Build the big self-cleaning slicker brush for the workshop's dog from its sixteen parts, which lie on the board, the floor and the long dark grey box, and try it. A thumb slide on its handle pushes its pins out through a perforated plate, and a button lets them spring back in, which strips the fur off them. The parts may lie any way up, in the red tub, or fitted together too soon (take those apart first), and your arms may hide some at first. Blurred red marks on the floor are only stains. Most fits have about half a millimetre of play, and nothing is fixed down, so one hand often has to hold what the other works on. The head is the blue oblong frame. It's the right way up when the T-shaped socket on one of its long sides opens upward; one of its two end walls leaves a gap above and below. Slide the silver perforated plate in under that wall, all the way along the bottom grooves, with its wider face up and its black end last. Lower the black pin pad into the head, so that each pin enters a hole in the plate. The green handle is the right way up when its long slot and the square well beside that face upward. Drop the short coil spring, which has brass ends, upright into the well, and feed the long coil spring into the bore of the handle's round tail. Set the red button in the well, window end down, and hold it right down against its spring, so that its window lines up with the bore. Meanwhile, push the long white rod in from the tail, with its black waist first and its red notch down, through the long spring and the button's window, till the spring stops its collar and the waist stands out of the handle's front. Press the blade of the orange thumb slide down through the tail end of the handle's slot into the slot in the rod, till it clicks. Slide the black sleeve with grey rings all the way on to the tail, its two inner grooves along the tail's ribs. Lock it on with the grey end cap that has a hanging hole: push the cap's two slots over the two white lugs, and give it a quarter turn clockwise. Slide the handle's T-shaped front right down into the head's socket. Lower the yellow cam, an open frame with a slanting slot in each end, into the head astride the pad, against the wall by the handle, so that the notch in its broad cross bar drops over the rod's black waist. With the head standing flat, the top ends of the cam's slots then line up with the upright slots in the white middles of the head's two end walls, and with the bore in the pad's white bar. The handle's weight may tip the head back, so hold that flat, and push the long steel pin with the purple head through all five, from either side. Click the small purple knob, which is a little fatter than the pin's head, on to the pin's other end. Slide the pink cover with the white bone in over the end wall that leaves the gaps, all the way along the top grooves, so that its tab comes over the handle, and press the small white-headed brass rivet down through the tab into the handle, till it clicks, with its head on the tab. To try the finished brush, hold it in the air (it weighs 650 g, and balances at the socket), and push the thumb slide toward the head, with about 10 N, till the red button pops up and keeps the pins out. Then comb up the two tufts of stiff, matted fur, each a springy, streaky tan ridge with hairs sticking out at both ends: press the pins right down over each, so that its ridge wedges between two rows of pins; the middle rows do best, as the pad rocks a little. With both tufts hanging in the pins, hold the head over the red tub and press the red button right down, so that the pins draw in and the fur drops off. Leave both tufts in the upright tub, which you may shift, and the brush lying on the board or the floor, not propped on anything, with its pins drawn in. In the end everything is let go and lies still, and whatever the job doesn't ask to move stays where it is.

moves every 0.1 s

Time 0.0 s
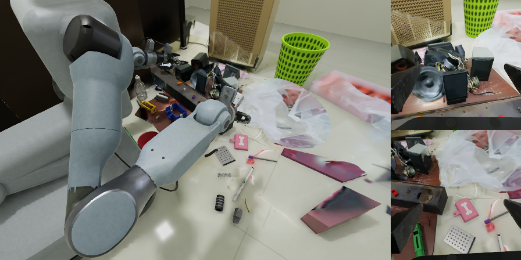C547 R545632400543558570584504445102e454588278 L481633528582528550551502414101e347627434

R508509507497500500500 L511504490499501503500
R516519515495500500500 L522507481497501505500
R520522519494499500500e552494508 L530505474496502505500e514504517
R513514512496499500500e542483501 L520501484498501503500e503500522
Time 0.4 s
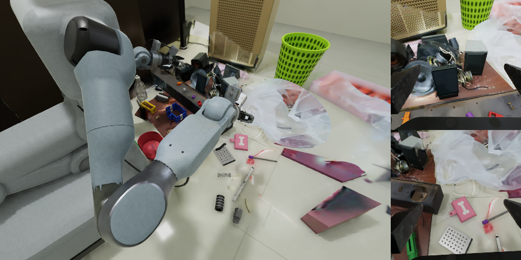C547 R549638405543562566583502445102e465589280 L487636522580535548551502414101e350628436

R514515511495499499500 L519502483499502504500
R516521516494500500500 L524507478497502506500
R520522519494500500500e542500519 L530506474496502506500
R514513513497500500500e534489510 L519503485498501503500e510501520
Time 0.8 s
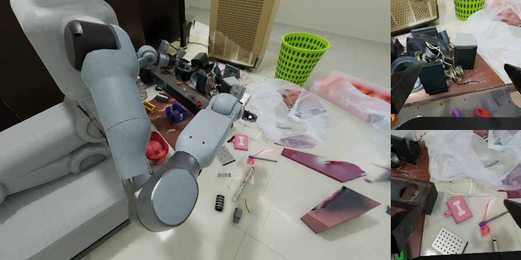C547 R556646411543566561584497445102e481588286 L497638514578543545549502413101e358630442

R515515510495498499500 L519504485498501503500e509499525
R517521514492497500500 L522509481498502506500
R522522518491497500500e532509529 L531507472497503506500
R514511514495499500500e527497517 L518504485500502505500e510487554
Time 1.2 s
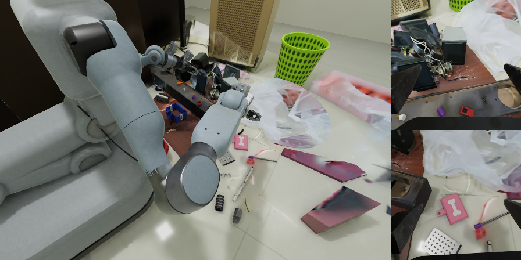C547 R563653417541572556585491449102e491589294 L506642507575550542548501412101e363627459

R511507507494497501500 L519503484500503504500e517489540
R509509506492493502500 L524507479498502506500
R514509507492493501500 L529506476498503507500
R511505502494496500500 L519503485499502504500e524489527
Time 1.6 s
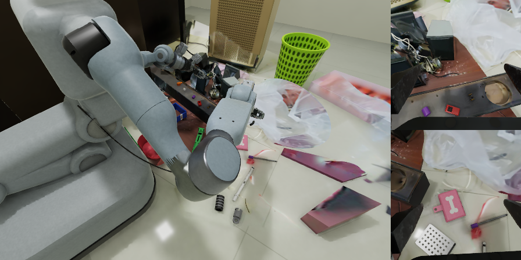C547 R566657420535578552590489457102e502583300 L515644499572557538546501411101e373623473

R506503500494495501500e524474509 L518504486499503505500
R503503499493493502500e527467511 L522509480497504508500
R508500499492492501500 L528506477497505508500
R506499500495495500500 L518503488500503505500
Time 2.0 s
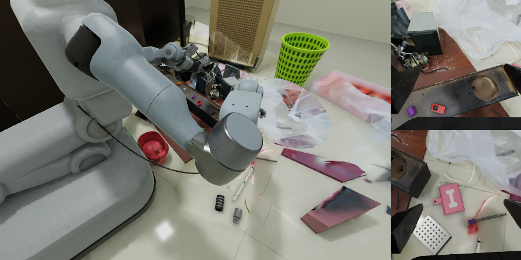C547 R567658421528584547593488467102e512571304 L524647491568566532541502409101e386616484

R505499498493493501500 L515503489500506506500
R502501495489489504500e527457521 L517507482496510511500e536456545
R508494493488488503500 L516500490498513511500e538441553
R508492492489487502500 L512497498501514510500
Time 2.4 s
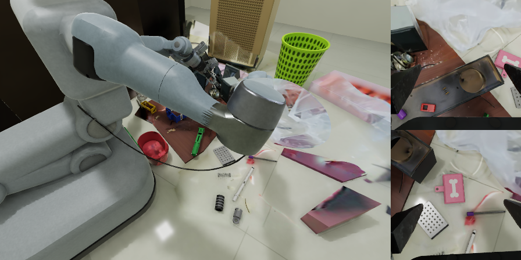C547 R566658421516591539598490484102e521558312 L530650484562576517526500404101e398599499

R503492492489487503500 L502499502500515510500
R502492492489487503500 L497497504500516510500e519424539
R503491492489486503500 L492496514501515509500e514420534
R501491491490487504500 L490494514501516508500
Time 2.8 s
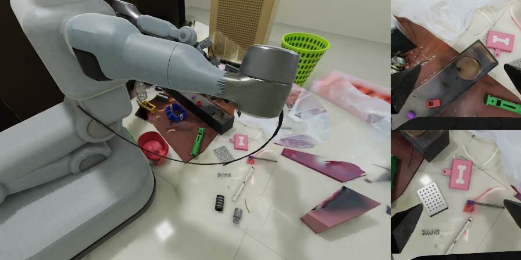C547 R565656419504596527600494504102e526547321 L531649481555584502505499400101e405575512

R501491491490487504500 L485495517501516508500
R500491492490487504500 L483494518501516507500
R500491493490487504500e508474531 L482495520501516507500
R500491492490487504500e506473533 L481495520500516507500e506449500
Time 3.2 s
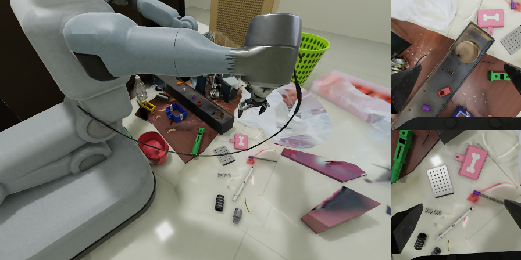C547 R562653416492599511596505526102e529538333 L524647485543589486477496403101e407548516

R502491490489487503500 L480494521501516507500e505457498
R501492490490487503500 L479493522501516507500
R501495495494493502500 L479493519500515507500
R503498498 L480493519499515506500
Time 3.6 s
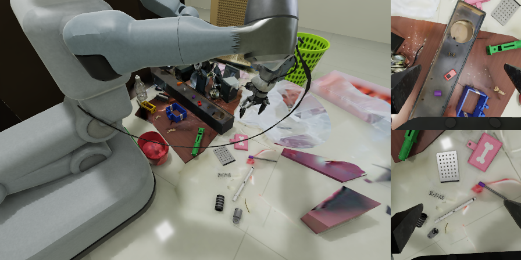C547 R561651414487599498591512538102e531533342 L516645489529592475454491412101e409535515

R502499499e499491506 L480493518499516506500e512468490
Re499490506 L479493520500516506500e516469488
R503499500 L481494521501515506500
L484495518500511505500
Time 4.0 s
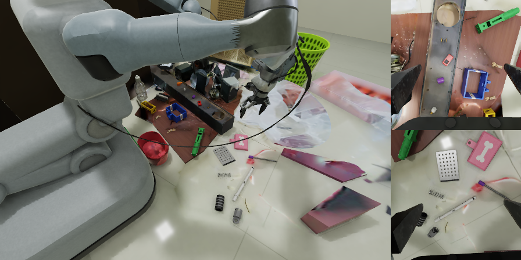C547 R562651414487599498592513538102e531531344 L508643493516594469437485424101e413526512

L488496513500509504500
L494498509501505502500
Re499490506 L495499507501504501500
Re499489507 L493498505500506502500
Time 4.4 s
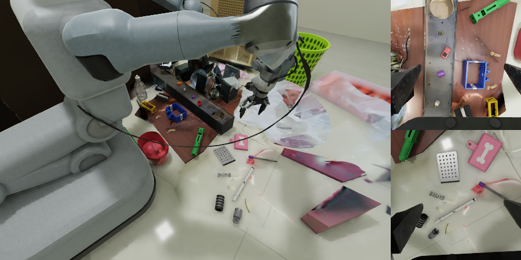C547 R562652414487599498592513538102e530529345 L504642496509594467429482431101e415525511

R502499498 L493498506500505502500e507495495
L495498506500505502500
L493498506500505502500
L495498507500504502500
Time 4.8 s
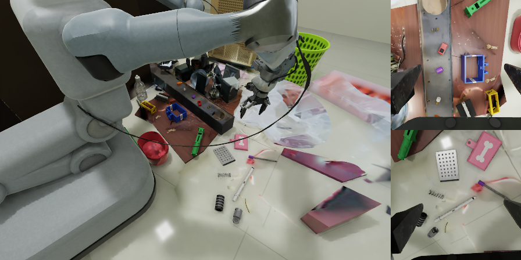C547 R562651414487599498592512538102e530528346 L502641497503594466425480437101e418523509

Re499491506 L495498505500503502500
Re499491506 L498500503
R501499498 L499501502
hold
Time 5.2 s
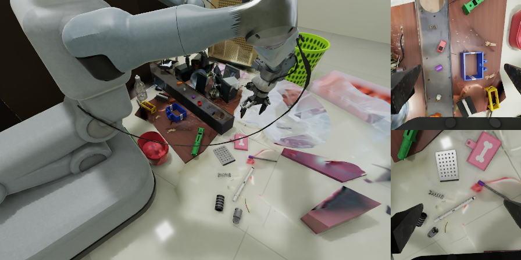C547 R562651414487599498592512538102e530526347 L501641498502594466424479439101e418523509

hold
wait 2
R495514500502499500500
R491528499504499499500
R485537496503500500500
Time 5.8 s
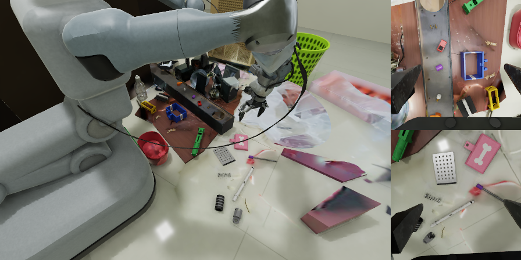C547 R561658414489599502591509539102e530529346 L501641498502594466424479439101e418523509

R484537496503500501500
R484536498504499501500
R485536496503499501500
R485536497503499501500
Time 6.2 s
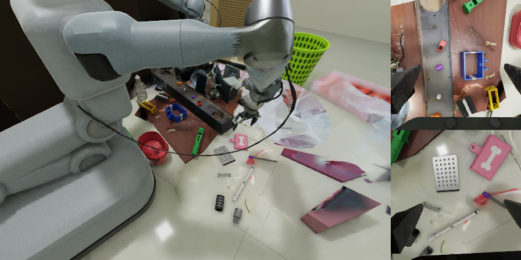C547 R556672413489599507591507541102e531537345 L501641498502594466424479439101e418523509

R486535497504500500500
R486535496503500500500
R484536496503500501494
R485536498504500501494
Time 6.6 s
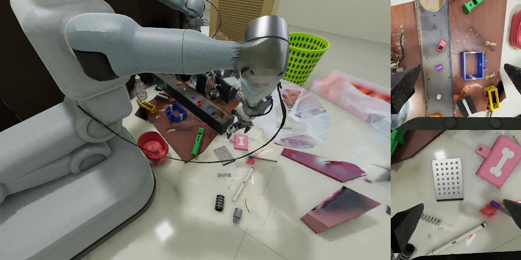C547 R550686413490599513591504542099e532545344 L501641498502594466424479439101e418523509

R487536497503500500495
R488536496503500500500
R487536497503499500500
R489533496503499500500e497527497
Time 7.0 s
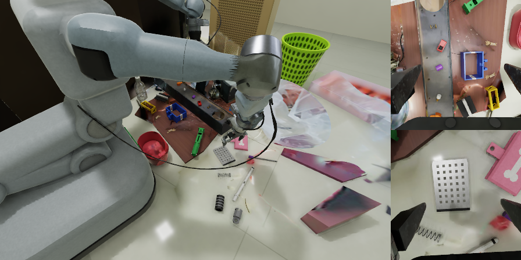C547 R546698412490598517590501543096e531553345 L501641498502594466424479439101e418523509

R492522498e497520496
R494518498502501501500
R496517499
R495517497501500500500
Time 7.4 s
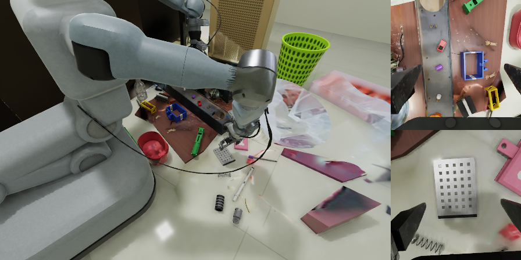C547 R543707411490597520590501543096e530560344 L501641498502594466424479439101e418523509

R495514500
R496511499
R497509499501500500500
R498508500
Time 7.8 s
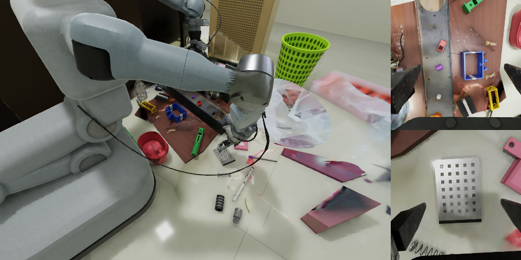C547 R542711411490597522590500543096e530563345 L501641498502594466424479439101e418523509

R498509499
R497508500501500500500
R497508500
R498505499
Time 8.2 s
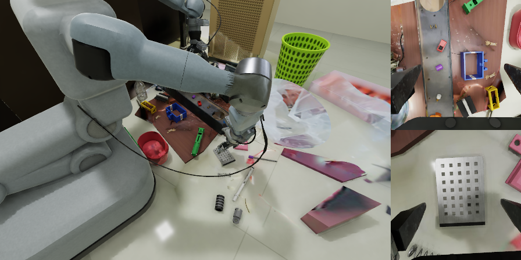C547 R541713411490597523590499543096e529565345 L501641498502594466424479439101e418523509

R500502500
hold
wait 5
R499510500
R499517501
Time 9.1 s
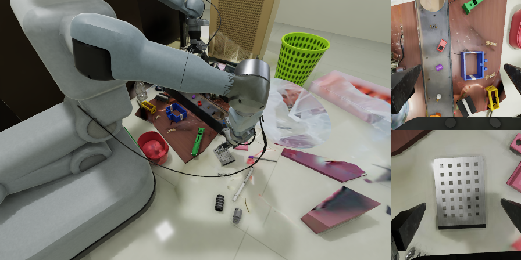C547 R541715412490597523590499543096e529566346 L501641498502594466424479439101e418523509

R498516499
R500512500
R501511501
R500510501
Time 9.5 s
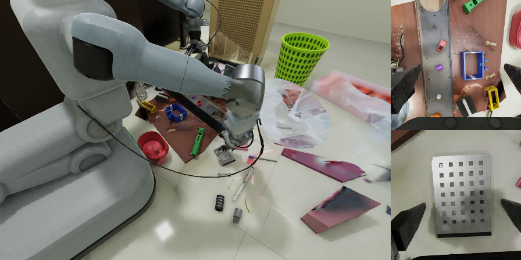C547 R540721412490597523590499543096e528571349 L501641498502594466424479439101e418523509

R501508500
R500507500
R500507501
R500507501
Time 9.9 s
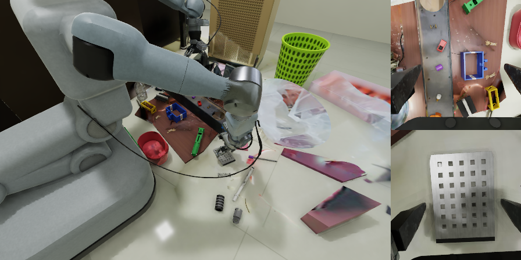C547 R540724412490597523590499543096e527574351 L501641498502594466424479439101e418523509

R500506501
R501503500
hold
hold
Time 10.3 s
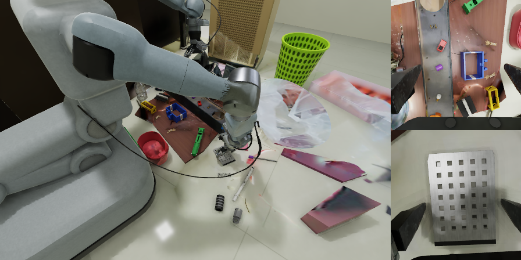C547 R540725412490597523590499543096e527575351 L501641498502594466424479439101e418523509

hold
hold
R500500500500499500460
R500500500500499500460
R500500500500500500460
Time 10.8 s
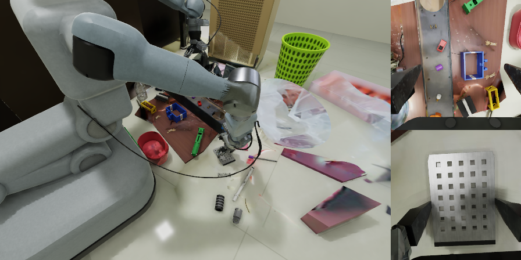C547 R540725413490597523590499544082e527575351 L501641498502594466424479439101e418523509

R500500500500500500460
R500500500500500500460
R500500500500500499460
hold
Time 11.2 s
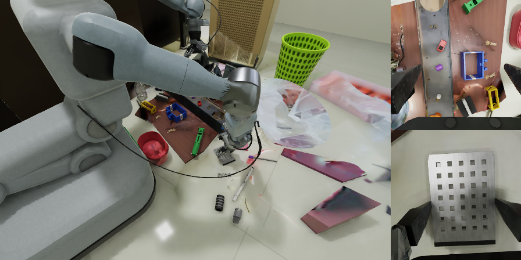C547 R540725413490597523590499544082e527575351 L501641498502594466424479439101e418523509

hold
hold
hold
R500494499 L489500510495497503500
R500488499 L478499520491494506500
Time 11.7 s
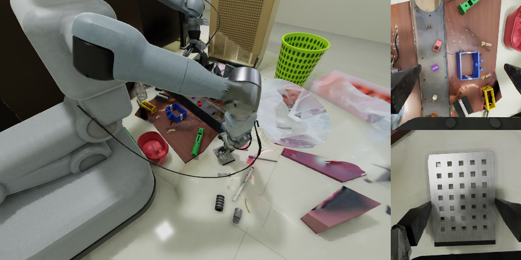C547 R539724412490597523590499544082e527573351 L498640500499592461426473439101e418525509

R501486500 L479501525493493506500
R498479505 L480501524493494506500
R494473508500499500490 L477501523491494507500
R493472511 L477503526493493506500
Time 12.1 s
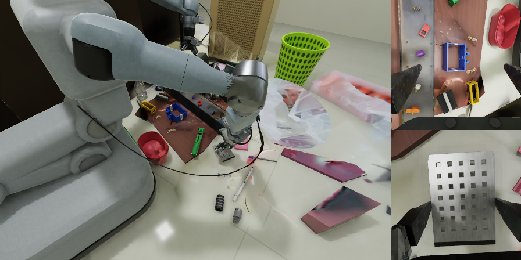C547 R538717413490597522590499544082e529568348 L489641507494587451433460438101e417530511

R486479517501497501490 L476506523495494506500
R480484522500497501490 L473507520495495507500
R476486526500496500490e500499504 L471508520496496507500
R485490520e500502500 L482506514498497504500
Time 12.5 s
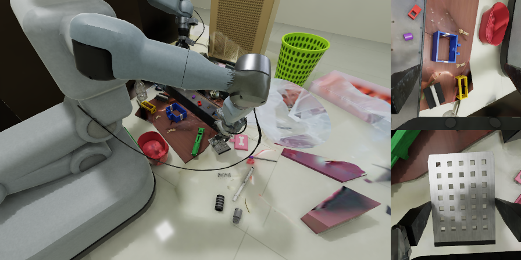C547 R531709422490597522588499548082e530565349 L478644516491582443442449437101e417535512

R484493519501498501490 L478511512503501505470
R480494519500498501490 L472516509504502505470
R473491528501496501490 L468520506503502505479
R484493520 L480512503501501503495
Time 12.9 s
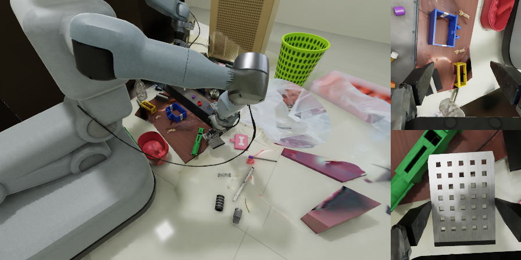C547 R524708428488597521586499551082e530565352 L468650519484583447444448436072e418534511

R486494519501498500490 L486516497503503499500
R483494522500498500490 L483524494506505498500e494486501
R474492529501496501490 L477527489506506499500e493486501
R484494520e499503509 L484517492504504499500
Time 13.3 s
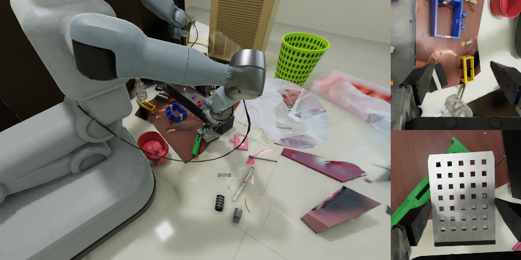C547 R516706437487597521584499554082e529566358 L462659518483588455439455435072e416531512

R486496517501498500490 L489518490502503497500
R481498520500498500490 L490526491504504494500
R473497527500496501490 L486532486504504494500
R482497518 L489519488502502497500
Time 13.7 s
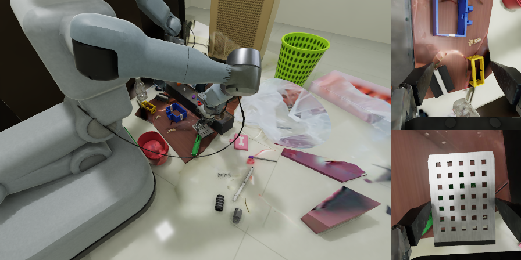C547 R508704446486597521582499558082e528568364 L458670514487591461432464436072e412530513

R485499517501498500490 L492520489501502495500
R482500520500498500490 L496528491502502491500
R473499527500496501490 L491534486501502491500
R484499518 L492522488501502495500e487511507
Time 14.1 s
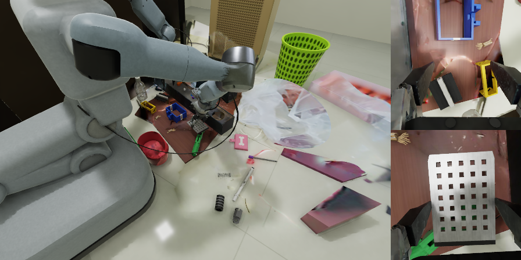C547 R500704454485597521579499561082e526570372 L456680511496594465427474437072e408533516

R486502517500498500490 L494522490499500494500e483515508
R482504521500498500490e492502526 L502528490498499489500
R474503528501497501490e490502531 L495535488498499489500
R478506526501496500490 L496536489497498488500
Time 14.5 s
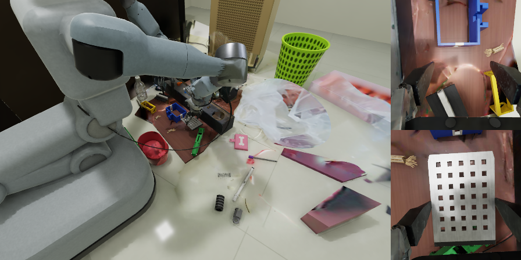C547 R491705463484597520577499564082e523572381 L456691508511593464424485437072e401541518

R483508524500497499490 L499533491497498488500
R482509520 L498529494497498490500
R488505513500499500490 L499517496498498494500e487520502
R497508506 L499514499499498495500e488517502
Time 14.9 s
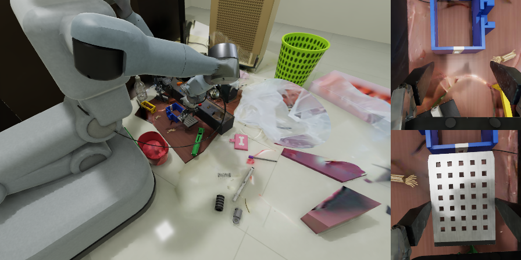C547 R485708469484597520575499566082e519575388 L454700505522589461423491437072e397551519

R501510503 L504513499499498494500
R499510502 L500514498498499495500
R498509501 L500512499499499496500
R499507501 L501509501500499496500
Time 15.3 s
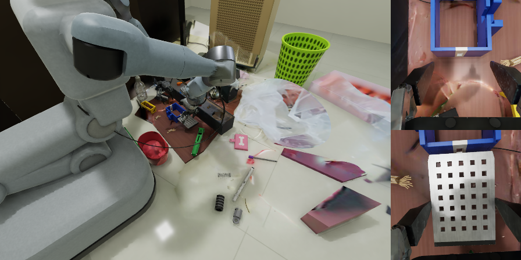C547 R485712470484597520575499566082e517577389 L455705505530587460424496435072e395557519

R499506501 L501507499499499496500
R499505502 L500507500499499497500
R499505502 L500507500499499498500
R499505501 L502507500499499497500
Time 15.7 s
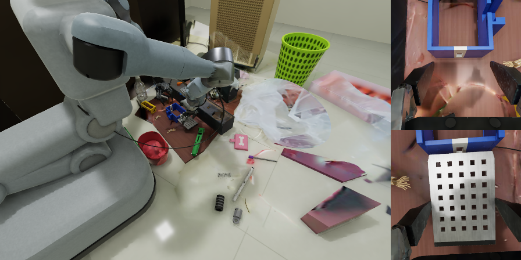C547 R485714470484597520575499566082e516579390 L455707504533585459424498435072e394560519

R499504501 L502505500
R499502501 L501502500
L503499500
L503499500
L503499500
L502499500
L502499500
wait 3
R500506500 L502508499
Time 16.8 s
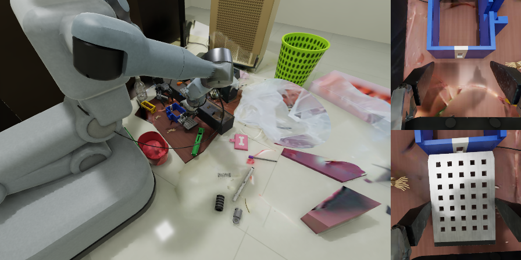C547 R485715471484597520575499566082e516580391 L455709504535584458424499435072e394563518

R500511500 L503515499
R500511499 L502515498
R501508499 L501512500
R501506500 L501511500
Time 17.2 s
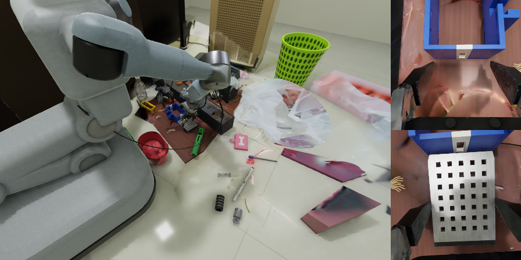C547 R485719471484597520575499566082e514582391 L456714504535584459424499435072e396567517

R501506500 L501510499
R500505500 L500509499e496511498
R500505500500499500490 L501508500e495510498
R500503500e499506496 L500505501
